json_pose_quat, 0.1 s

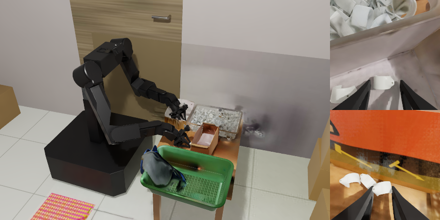R 565 -80 26, 79 17 -59, 21 -98 -1, 28. L 455 141 17, 58 -20 -79, -33 -94 0, 45. Camera 911 -1466 1249, -28 78 -56, 94 34 0
{"right": {"position": [0.565, -0.080, 0.026], "rotation": [0.053, -0.887, -0.089, -0.450], "gripper": 0.028}, "left": {"position": [0.455, 0.141, 0.017], "rotation": [0.054, 0.932, -0.160, 0.320], "gripper": 0.045}}

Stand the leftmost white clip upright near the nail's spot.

{"right": {"position": [0.548, -0.091, 0.052], "rotation": [0.048, -0.886, -0.091, -0.452], "gripper": 0.022}, "left": {"position": [0.458, 0.140, 0.055], "rotation": [0.055, 0.929, -0.159, 0.330]}}
